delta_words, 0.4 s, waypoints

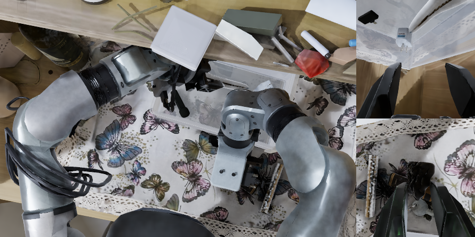R 103 759 9, 3 82 -58, -94 21 26, 21. L 72 722 200, 65 75 10, -24 8 97, 49. Camera 832, 0 99 15, 100 0 0

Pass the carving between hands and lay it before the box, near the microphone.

R right 7 up 21 away 22 cw 39 tipright 4 close 21 L left 14 up 28 near 103 tipnear 4 cw 1 tipleft 3 close 1
